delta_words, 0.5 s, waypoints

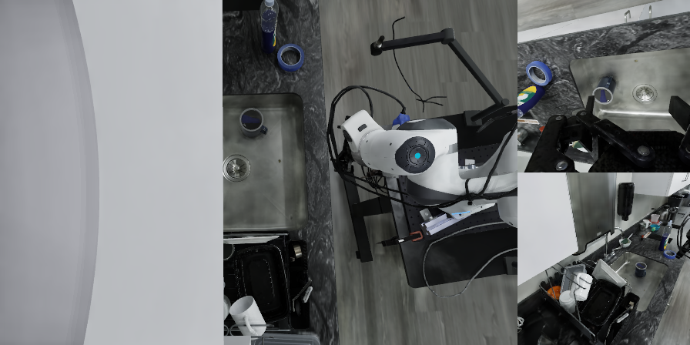R 209 906 245, -21 92 32, -19 28 -94, 88. Camera 1205, -1 98 18, 100 1 0

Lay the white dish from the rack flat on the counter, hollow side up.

R left 59 down 6 near 49 tipnear 8 ccw 5 tipleft 3 close 44
